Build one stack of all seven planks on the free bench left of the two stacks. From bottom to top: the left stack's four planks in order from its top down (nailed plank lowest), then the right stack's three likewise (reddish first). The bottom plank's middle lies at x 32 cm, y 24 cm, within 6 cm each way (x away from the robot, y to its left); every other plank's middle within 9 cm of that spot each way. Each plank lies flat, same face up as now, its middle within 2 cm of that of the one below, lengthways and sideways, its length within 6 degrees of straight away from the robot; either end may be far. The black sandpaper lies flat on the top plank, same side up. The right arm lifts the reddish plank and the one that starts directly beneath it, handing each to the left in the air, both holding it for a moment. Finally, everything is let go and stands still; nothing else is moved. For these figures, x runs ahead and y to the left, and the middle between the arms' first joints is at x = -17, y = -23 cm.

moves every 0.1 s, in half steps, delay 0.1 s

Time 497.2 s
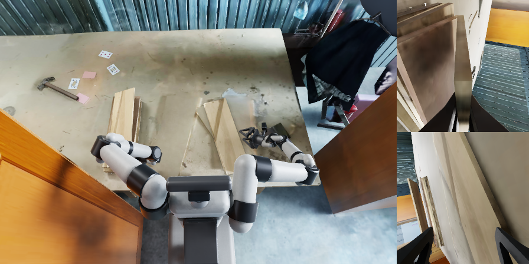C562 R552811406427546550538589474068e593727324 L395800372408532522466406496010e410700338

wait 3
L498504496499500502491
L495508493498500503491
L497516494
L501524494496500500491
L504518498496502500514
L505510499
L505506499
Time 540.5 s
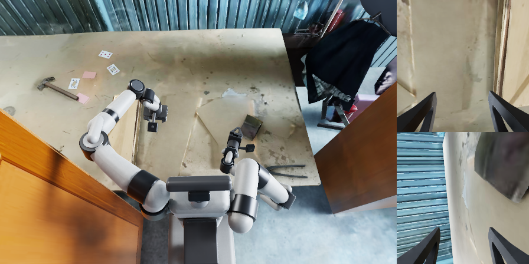C562 R551800408538530587489595472057e578764306 L440758399489599501401489505057e409683333

R558546499496524502505e460544473
R521556496498510503500e454546467
R496566491495502504500
R493562492
R498536499e467524481
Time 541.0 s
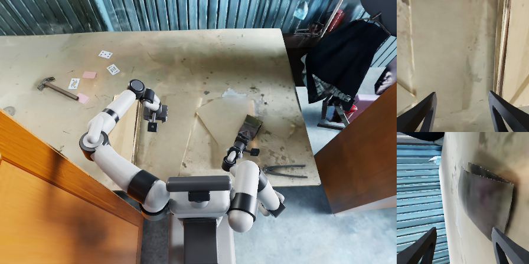C562 R559812407548531582487595472061e570772301 L440758399489599501401489505057e409683333

R500524500e471522483
R495516497
R495510497
R498500499
hold
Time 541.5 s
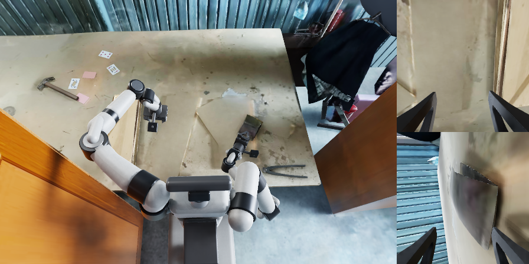C562 R559815407548530582486595473061e566775299 L440758399489599501401489505057e409683333

R501504503
R502506504
R505506507
R505506507499502502500
R506504510e486508501
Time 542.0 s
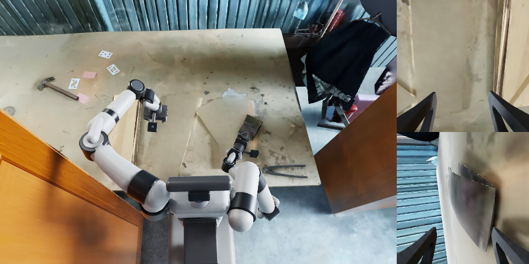C562 R560816408548531582486595472061e566775299 L440758399489599501401489505057e409683333

R506500513e486508501
R506498513
R502506508
R505504512
R506500513
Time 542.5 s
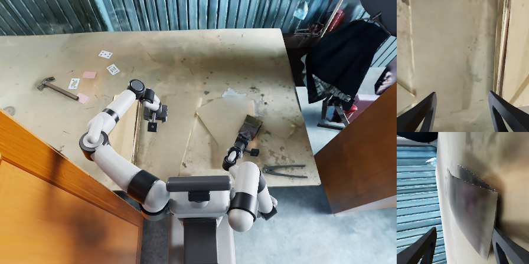C562 R561817410549532581485595472061e564776299 L440758399489599501401489505057e409683333

R507496516
R505502512
R503504511
R505502512
R505494512
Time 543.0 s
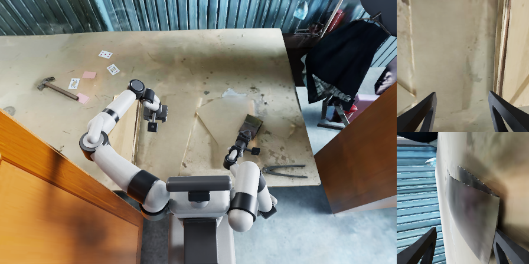C562 R562818412549532581486595472061e564776301 L440758399489599501401489505057e409683333

R505486512e498502503
R503480511502500501493e501498505
R505472512502500501493
R504468514502500501493
R506464517
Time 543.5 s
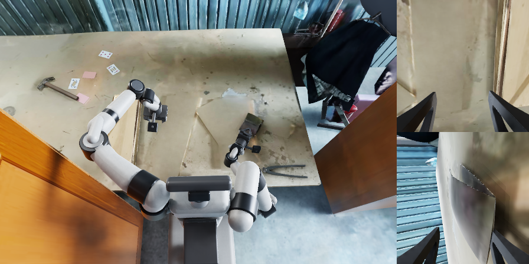C562 R563815414548532581484595472054e564776302 L440758399489599501401489505057e409683333

R511462518
R511458520
R514452524
R515452527
R518452529e531470534
